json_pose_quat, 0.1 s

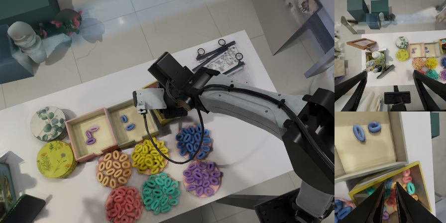R 388 -72 38, 28 28 -92, 96 -18 24, 24. L 279 350 319, 48 -1 -88, -3 -100 -1, 98. Camera 150 -4 759, 28 -10 -96, -35 -94 0
{"right": {"position": [0.388, -0.072, 0.038], "rotation": [0.015, -0.740, -0.641, -0.200], "gripper": 0.024}, "left": {"position": [0.279, 0.350, 0.319], "rotation": [0.000, -0.968, 0.014, -0.249], "gripper": 0.098}}

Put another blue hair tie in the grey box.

{"right": {"position": [0.389, -0.072, 0.034], "rotation": [0.015, -0.738, -0.645, -0.196], "gripper": 0.023}, "left": {"position": [0.280, 0.350, 0.320]}}
